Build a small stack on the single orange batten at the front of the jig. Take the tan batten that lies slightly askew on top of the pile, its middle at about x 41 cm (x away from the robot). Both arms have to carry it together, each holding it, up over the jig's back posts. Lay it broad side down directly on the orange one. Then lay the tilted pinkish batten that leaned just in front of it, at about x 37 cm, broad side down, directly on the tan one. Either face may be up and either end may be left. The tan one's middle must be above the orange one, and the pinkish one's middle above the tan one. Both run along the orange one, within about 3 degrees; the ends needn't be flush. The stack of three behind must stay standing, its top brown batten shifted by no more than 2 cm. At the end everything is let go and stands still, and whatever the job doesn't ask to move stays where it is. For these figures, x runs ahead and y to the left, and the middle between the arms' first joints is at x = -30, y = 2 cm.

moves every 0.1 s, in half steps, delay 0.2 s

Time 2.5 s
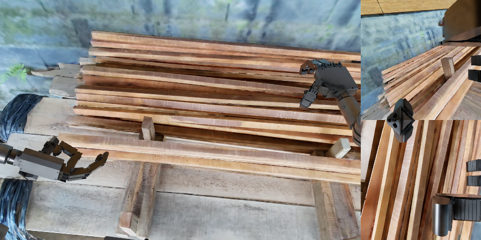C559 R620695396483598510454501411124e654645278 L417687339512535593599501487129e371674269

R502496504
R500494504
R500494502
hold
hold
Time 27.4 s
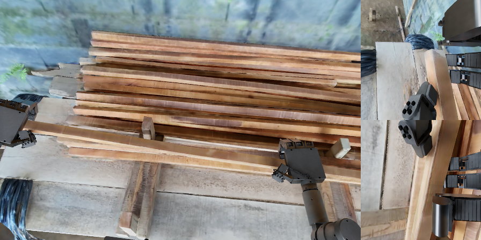C559 R590717334489598514448506415032e637687223 L374691359495599515475484595027e388686237

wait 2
R498506500500500502490 L500502500
R498512500 L500504500
R500514500 L500506500
R500514500 L500508500
R500506500500500502518 L500504500
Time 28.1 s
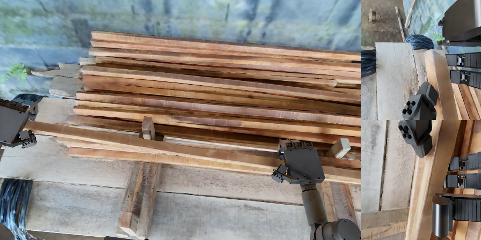C559 R590719334489598514448506415032e637687223 L375691359494599515475484595027e388686237

R500498500500500502518
R500494500500500500534
R498490500500500500520
R498482500500500500512 L500510500
R500474500500500500507 L500516500
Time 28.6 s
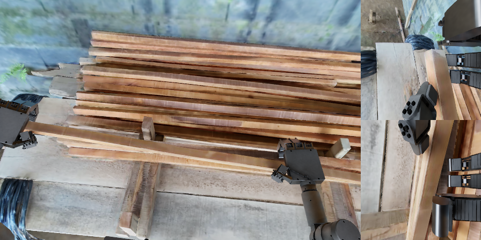C559 R590719335488598515447506415054e637687223 L374692359493599515475484596027e388687237

R500472500 L500518500e501500496
R498480500 L498514500e500500496
R498482500 L498520500500500498490
R500478500 L498524500
R498476500 L498528500500500496490
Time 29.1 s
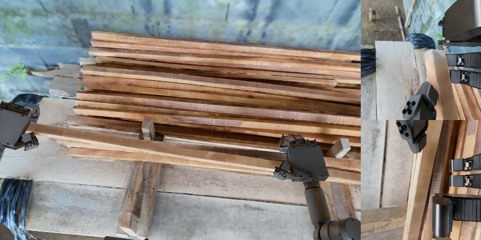C559 R590712335488598515447507415059e638686225 L373697359494599515475484595027e390687237

R498476500 L500528500
R500476500 L500526500500500496490
R500476500 L498526500
R498480500 L498524500
R503490510 L500524500500500496490
